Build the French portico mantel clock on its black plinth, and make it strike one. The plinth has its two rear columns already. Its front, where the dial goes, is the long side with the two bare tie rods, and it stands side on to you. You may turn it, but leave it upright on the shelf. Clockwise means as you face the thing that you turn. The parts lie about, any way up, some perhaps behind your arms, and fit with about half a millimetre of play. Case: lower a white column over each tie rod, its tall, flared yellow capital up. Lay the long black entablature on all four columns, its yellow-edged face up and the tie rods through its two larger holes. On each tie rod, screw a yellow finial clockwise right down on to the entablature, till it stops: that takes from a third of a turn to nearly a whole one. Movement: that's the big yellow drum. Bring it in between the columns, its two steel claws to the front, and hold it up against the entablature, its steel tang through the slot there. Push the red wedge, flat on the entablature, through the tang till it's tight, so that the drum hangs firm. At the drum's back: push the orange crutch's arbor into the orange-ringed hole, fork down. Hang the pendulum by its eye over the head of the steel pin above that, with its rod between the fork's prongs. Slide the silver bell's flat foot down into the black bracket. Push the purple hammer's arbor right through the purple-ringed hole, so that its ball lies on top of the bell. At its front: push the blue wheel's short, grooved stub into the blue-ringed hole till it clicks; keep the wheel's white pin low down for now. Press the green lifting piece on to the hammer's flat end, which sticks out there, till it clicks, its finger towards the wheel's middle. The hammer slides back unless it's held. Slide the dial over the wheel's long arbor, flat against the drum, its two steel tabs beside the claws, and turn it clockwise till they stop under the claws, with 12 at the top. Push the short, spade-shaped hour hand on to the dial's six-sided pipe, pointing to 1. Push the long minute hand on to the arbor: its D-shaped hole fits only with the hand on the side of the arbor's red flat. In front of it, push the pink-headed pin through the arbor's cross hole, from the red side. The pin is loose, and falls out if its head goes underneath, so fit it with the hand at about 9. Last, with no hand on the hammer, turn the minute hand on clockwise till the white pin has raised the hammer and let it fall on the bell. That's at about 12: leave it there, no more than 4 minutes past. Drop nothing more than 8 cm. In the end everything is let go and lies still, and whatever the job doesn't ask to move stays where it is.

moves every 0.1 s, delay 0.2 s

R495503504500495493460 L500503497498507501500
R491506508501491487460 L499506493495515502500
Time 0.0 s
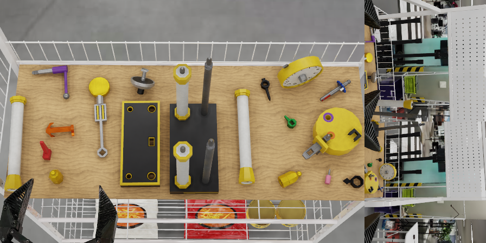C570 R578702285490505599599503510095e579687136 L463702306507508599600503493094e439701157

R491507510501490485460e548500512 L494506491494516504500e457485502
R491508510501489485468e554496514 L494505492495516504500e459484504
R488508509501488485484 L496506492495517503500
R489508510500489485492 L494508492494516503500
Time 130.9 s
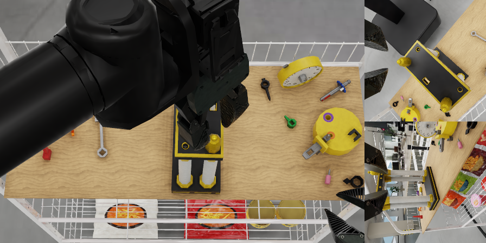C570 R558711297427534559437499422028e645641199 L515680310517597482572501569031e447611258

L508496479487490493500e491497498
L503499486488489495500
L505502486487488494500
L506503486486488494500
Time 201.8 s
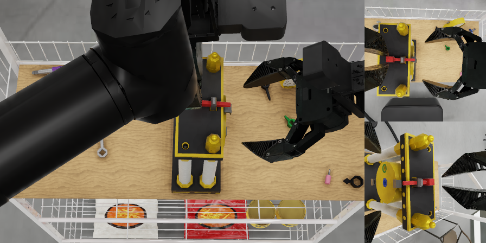C570 R523711328420560506507499600090e609661247 L505690329517598501503501400006e448622261

R519505478501510504500 L476523492500498494500
R520506478500509504500 L478522491500498494500
R519504477500509504500 L486527490501498493500
R521505478501510504500 L492532489501497492500
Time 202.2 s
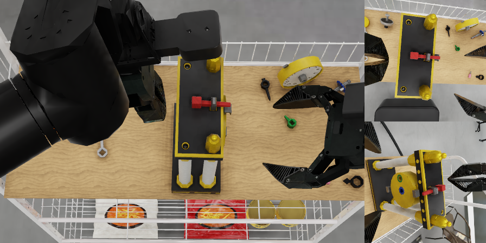C570 R532711321418554519521497598090e624662233 L494699326525597503508501400000e431629258

R519505479501509504500 L495530488500498492500
R518506479500509503500 L498530489501497492500
R519505479501509503500 L502532490501496491500
R520506478501509504500 L503535487500497491500
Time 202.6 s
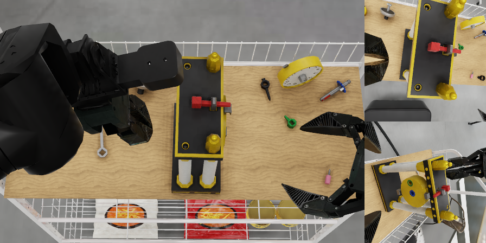C570 R540711314418548532535497593090e634660220 L490711322535593507513502401000e420639253

R520507478500510504500 L502535488501496491500e484534483
R520507478500510504500 L502535488501496491500e486534482
R519506478500509504500 L503535487500496491500
R520509476500509503500 L503534489500496491500
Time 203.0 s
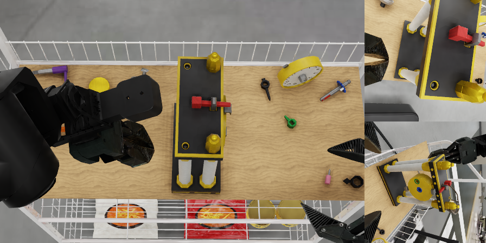C570 R548710307421541546549498587090e640653208 L490725318547588511519502402000e412651246

R519508477500509503500 L502532490501496491500
R516508480499507503500 L500529491501496493500
R512508485499505502500 L499522494500497495500
R506507491499503501500 L503517496500499497500
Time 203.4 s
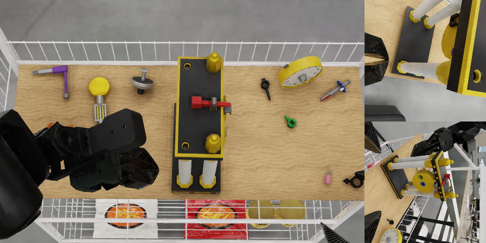C570 R556710300426535557560499580090e644645200 L492738314557581515524501403000e408661239

R502506495 L503514499500499498500
R501505498 L504512499
R502505498 L504511499500499499500
R502505498 L503509499
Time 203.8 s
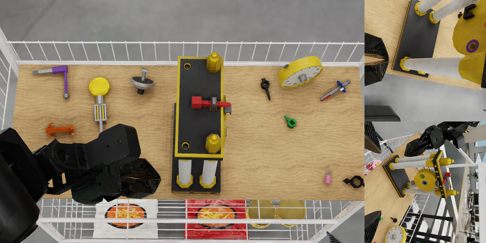C570 R558711297427534559563500578090e644643198 L493745312560578516526500403000e408665237

R502505498 L503508499500499499500
R502505498 L503508500
R502505498 L503508499500499499500
R502503499 L503507499
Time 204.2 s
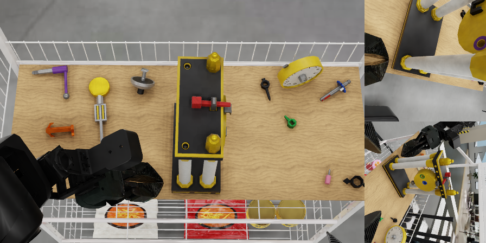C570 R558711297427534559563501578090e644643198 L494748311561577517527500404000e408666236

R501502500 L502504500
L501501501
hold
hold
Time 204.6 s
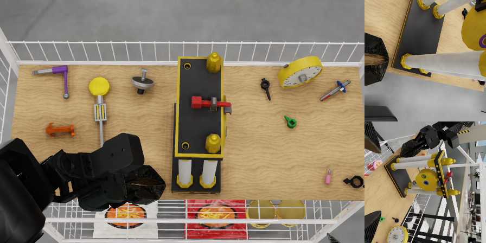C570 R559712297427534559563501577090e645643198 L494750311561577517528500404000e409668236

L508501501501500499500
L515501501
L519501497
L520500495
L527498492
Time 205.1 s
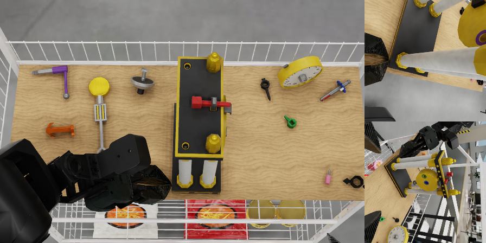C570 R559712297427535559563501577090e645643198 L497750312561577518528500404000e411669237

L532496490500502498500
L532495491500502497500
L529495493500502498500
L514492495
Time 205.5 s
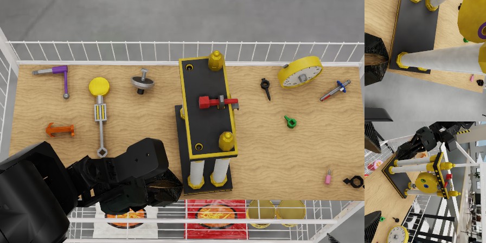C570 R559712297427535559563501577090e645643198 L503751311560578519529501404000e413670238

L503488497
L497489500
L490488502
L486484501
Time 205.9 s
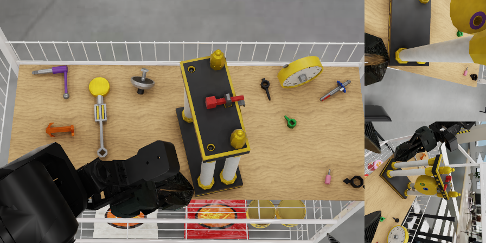C570 R559712297427535559563501577090e645643198 L507749309561577518528500404000e414670239

L490488502
L499495501
L502500499
hold
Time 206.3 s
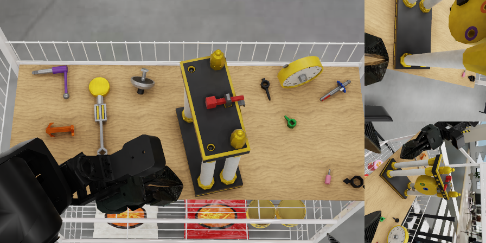C570 R559712297427535559563501577090e645643198 L502745310561577518528501404000e410667238

hold
L486499504505500505516
L472498509510500510516
L479497507507500507514
L481497505507500507506
L470498509511500511500
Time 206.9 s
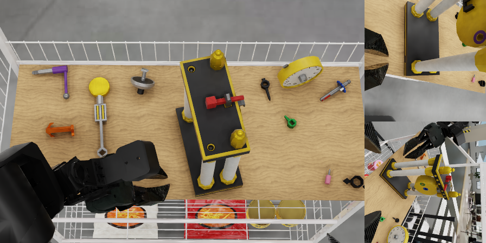C570 R559712297427535559563501577090e645643198 L496744312555580524528510404012e407665236

L479497507508500508500
L481497505507500507500
L472497509511500511500
L478498507508500508500
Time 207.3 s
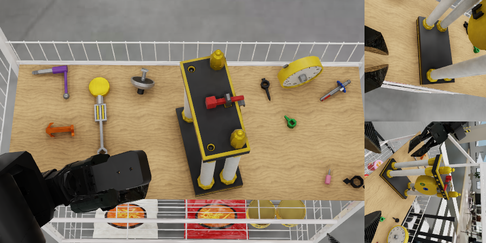C570 R559712297427535559563501577090e645643198 L486744314545583534526525406016e404662234

L482498505507501507500
L470497510511500511500
L478498506507499507500
L481498505507500507500
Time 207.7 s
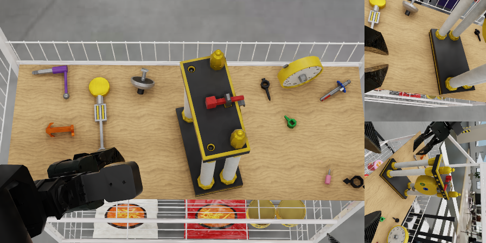C570 R559712297427535559563501577090e645643198 L475743318533583545521540411016e401660232

L471497510511500511500
L479499505507500507500e495502493
L480498505507500507500e495503492
L472497508510500510500
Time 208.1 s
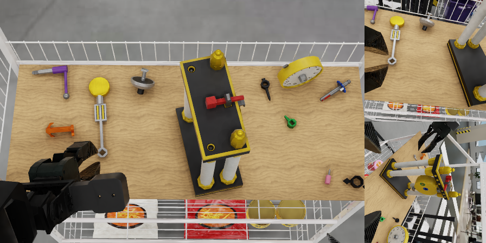C570 R559712297427535559563501577090e645643198 L465742321522580555515553417016e398658230

L479500504506500508500
L483501503505500507500
L482497508508500507500
L482500506507499507500
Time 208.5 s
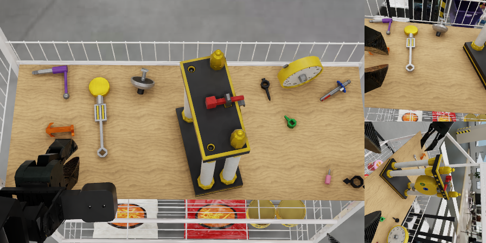C570 R559712297427535559563501577090e645643198 L455741323512576564508563423016e397659227

L487501503504500505500
L494503504502500503500
L494504507502500502500
L495504507
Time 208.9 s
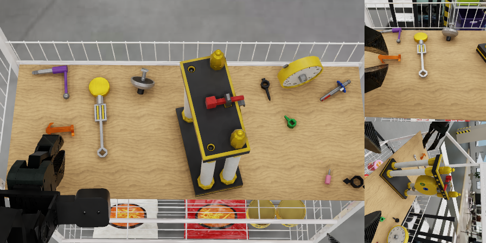C570 R559712297427535559563501577090e645643198 L449741325505572569503569428016e396659226

L495504505502500501500
L496504506
L497505505501500501500
L496504506
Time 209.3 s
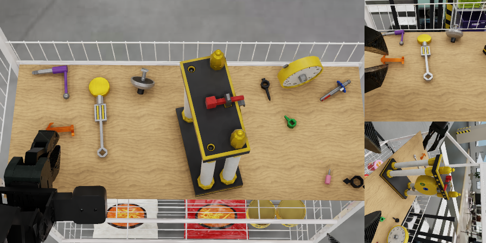C570 R559712297427535559563501577090e645643198 L447742328504570571501571430016e397659227

L498503503
hold
hold
hold
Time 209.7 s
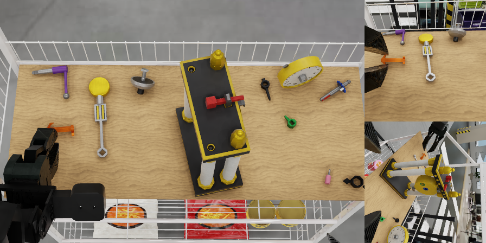C570 R559712297427535559563501577090e645643198 L446744329504570572501572430016e397660227

L500507507501500501500
L501513513
L501515513
L498513513
L498509509
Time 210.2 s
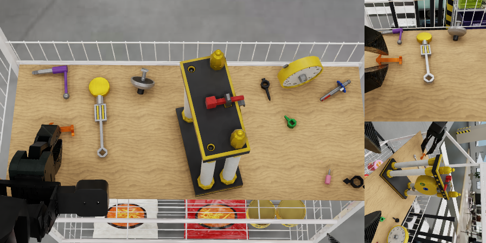C570 R559712297427535559563501577090e645643198 L447747333503569572500572431016e400662229

L499506506
L500504504
L500503503
L499502502
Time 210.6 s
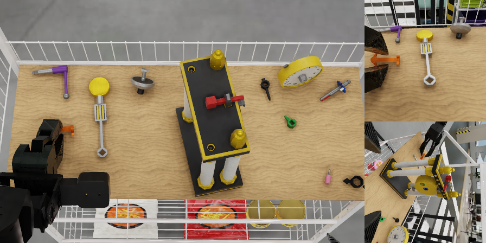C570 R559712297427535559563501577090e645643198 L446750336503569572500572431016e402664231

L501501502
L501501501500499501489
L501501500500499501489
L501500500500500500493
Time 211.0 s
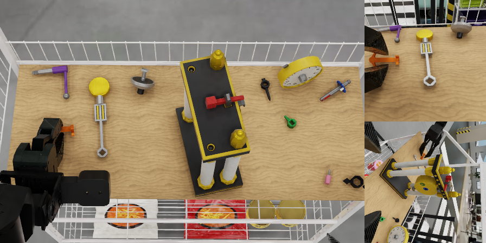C570 R559712297427535559563501577090e645643198 L446751337502569572500572431014e403664232

hold
hold
hold
L499495498
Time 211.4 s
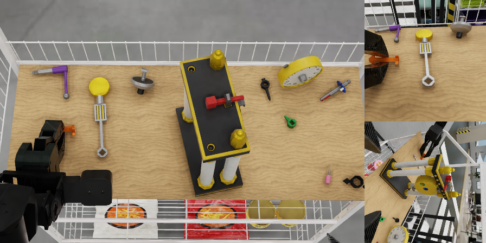C570 R559712297427535559563501577090e645643198 L447751337502569572500572431007e403664232

L499491497
L500482495
L501475493
L502482497
L503493500
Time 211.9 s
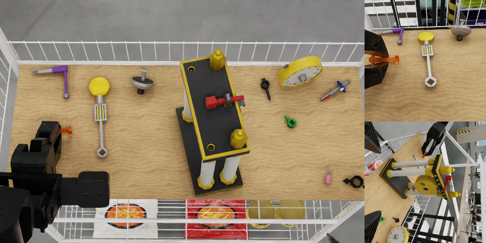C570 R559712297427535559563501577090e645643198 L446747335502570572500572430006e401662231

hold
hold
hold
hold
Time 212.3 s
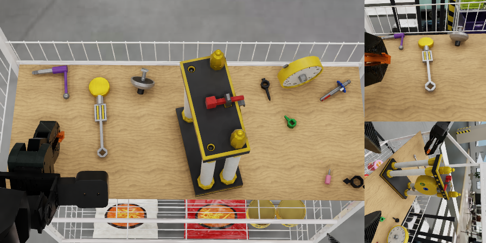C570 R559712297427535559563501577090e645643198 L446744334502569572500572431001e400661230

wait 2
L500502501
L500505502
L500506502
L501507503
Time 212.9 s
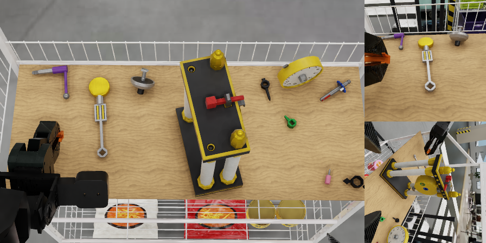C570 R559712297427535559563501577090e645643198 L446744334502569572500572431001e400661230

L501507503
L501506502
L501506502
L501508502
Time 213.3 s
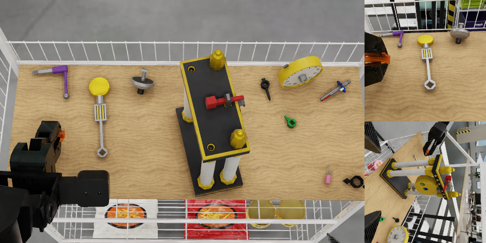C570 R559712297427535559563501577090e645643198 L446746335502569572500572431001e401662231

L501507502
L500507502
L501507503
L500507502
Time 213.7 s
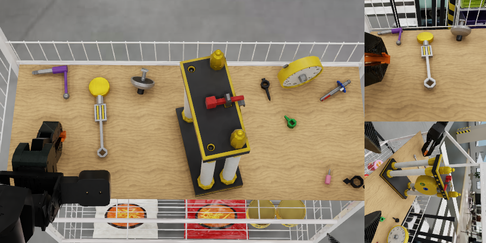C570 R559712297427535559563501577090e645643198 L446749336502569572500572431001e402663232

L501504501
hold
hold
hold
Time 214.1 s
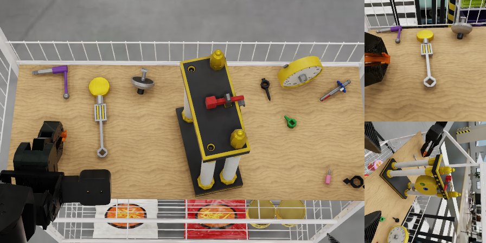C570 R559712297427535559563501577090e645643198 L446750337502569572500572431001e403664232

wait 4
L500500500500500500528
L500500500500500500528
L500500500500500500521
L500500500500500500508
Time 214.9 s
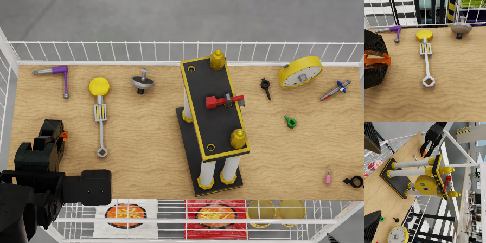C570 R559712297427535559563501577090e645643198 L447751337502569572500572431015e403664232

L500501498
L500502498
L499502498
L500502498
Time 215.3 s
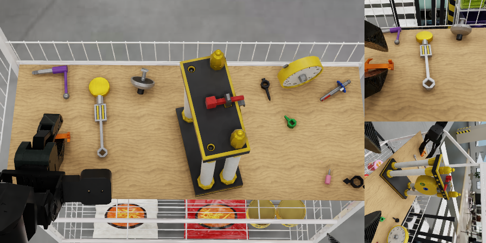C570 R559712297427535559563501577090e645643198 L447750337502569573500573431028e403664232

L499499495
L499496493
L499489487
L500482483
L501479483
L502480484
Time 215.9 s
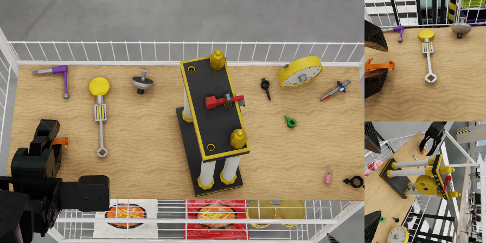C570 R559712297427535559563501577090e645643198 L446748333501569572500572431029e401663230

L502487491
L502494498
L501497501
L500498501
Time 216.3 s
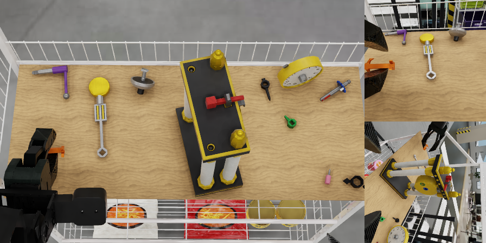C570 R559712297427535559563501577090e645643198 L446743328502569572500572431029e397660227

L500498501
L500498501
L500498501
L500498501
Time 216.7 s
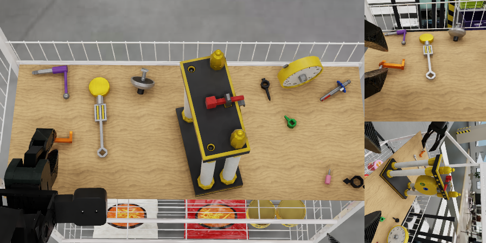C570 R559712297427535559563501577090e645643198 L446742328502569572500572431029e397660227

L499498501
hold
hold
hold
hold
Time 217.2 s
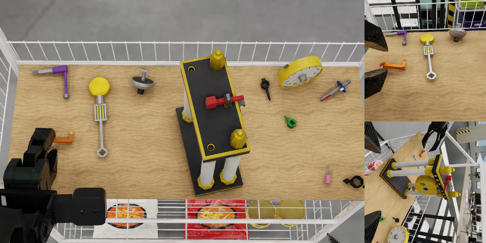C570 R559712297427535559563501577090e645643198 L446742328502569572500572431029e397659228

L501497502492500500500
L502496503484499501500
L502490508483498502500
L502493506482498503500
L500493506483498503500
L500493506483498502500
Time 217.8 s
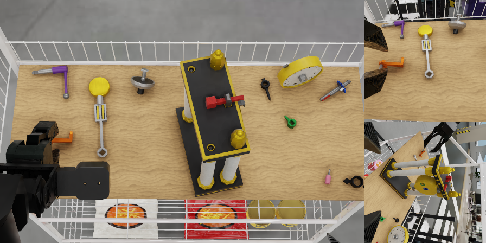C570 R559712297427535559563501577090e645643198 L447741328500584554501554416029e400655234

L499494506482498502500
L499493507482498502500
L498494506482498503500
L497495506483498503500
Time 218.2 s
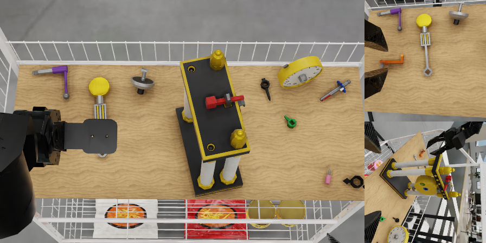C570 R559712297427535559563501577090e645643198 L449738329498596528501528404029e409649244

L497501506490498502500
L495506505496498501500
L497510500496499500500
L500510499497499500500
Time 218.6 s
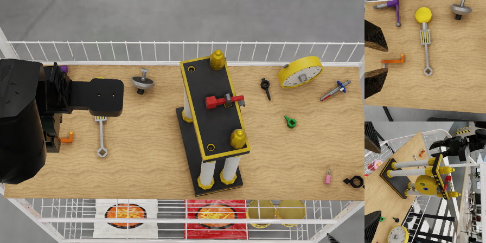C570 R559712297427535559563501577090e645643198 L448737331496599510502510401029e419646252

L499509499497499501500
L500508499
L500504499
L499502499
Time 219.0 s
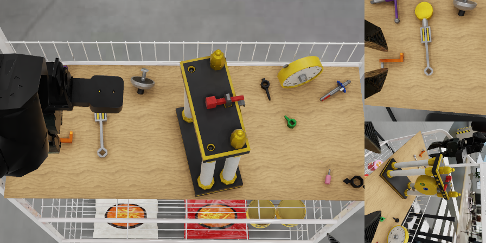C570 R559712297427535559563501577090e645643198 L448740331495600506503506400029e422647253

L500502499
L500502499
L500502499
L500502499
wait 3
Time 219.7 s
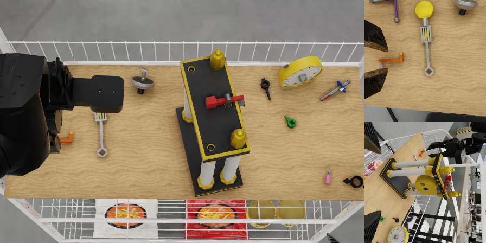C570 R559712297427535559563501577090e645643198 L448741331495600505503505400029e423648254

hold
L500509499
L499519500499499500500
L499521500
L498518501
L498512501
L499509501
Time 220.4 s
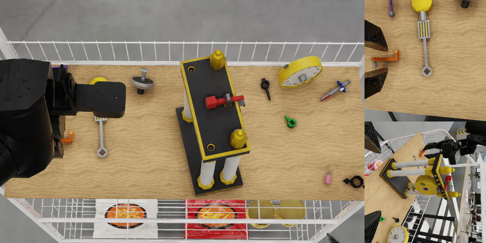C570 R559712297427535559563501577090e645643198 L448748331495600504504504400029e425651254

L500505502
L500503501
L500502502
L500501502
